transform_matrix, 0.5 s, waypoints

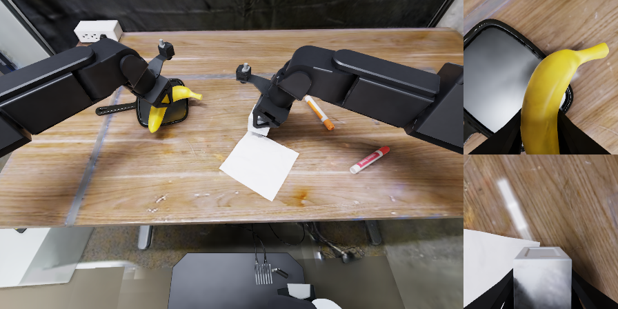R 557 -44 61, 14 34 -93, 92 -39 0, 48. L 618 206 57, 30 -21 -93, -56 -83 0, 33. Base. Camera 218 27 463, 50 0 -87, 0 -100 0
right matrix: 0.366 0.920 0.141 0.557 0.857 -0.392 0.335 -0.044 0.364 -0.002 -0.931 0.061; gripper: 0.048
left matrix: 0.770 -0.563 0.301 0.618 -0.523 -0.826 -0.208 0.206 0.366 0.002 -0.931 0.057; gripper: 0.033
base: 0.000 0.000 0.000

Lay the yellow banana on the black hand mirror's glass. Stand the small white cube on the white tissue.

right matrix: 0.369 0.917 0.153 0.511 0.849 -0.400 0.345 -0.042 0.377 0.003 -0.926 0.064; gripper: 0.005
left matrix: 0.899 -0.246 0.361 0.643 -0.230 -0.969 -0.088 0.251 0.372 -0.004 -0.928 0.061; gripper: 0.000
